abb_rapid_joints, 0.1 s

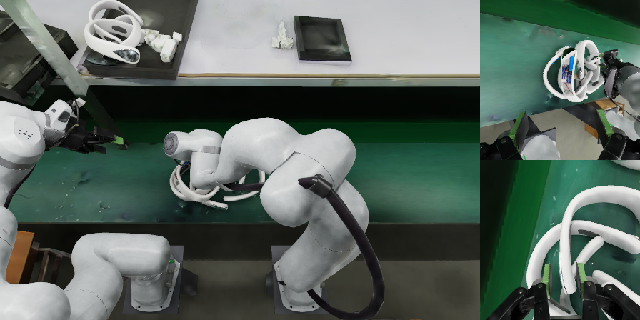R joints 31 12 17 -130 -45 126 158, 420 20 140, 34 -42 -84, -93 -27 -25, 36. L joints -2 -43 34 -147 -13 108 23, 339 371 353, 23 -52 -82, 6 -83 55, 88. Camera -102 -48 1116, 46 0 -89, 0 -100 0
T_ROB_R: MoveAbsJ [30.6,11.5,16.7,-129.7,-45.2,125.8,157.9], vmax, fine, tool0;
T_ROB_R: g_MoveTo 36.5;
T_ROB_L: MoveAbsJ [-2.0,-42.6,34.1,-146.8,-13.3,107.8,22.5], vmax, fine, tool0;
T_ROB_L: g_MoveTo 87.6;

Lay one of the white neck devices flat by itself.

T_ROB_R: MoveAbsJ [30.3,10.6,16.7,-130.4,-44.0,126.7,157.1], vmax, fine, tool0;
T_ROB_R: g_MoveTo 36.3;
T_ROB_L: MoveAbsJ [-1.5,-42.5,34.1,-146.2,-12.0,106.4,23.1], vmax, fine, tool0;
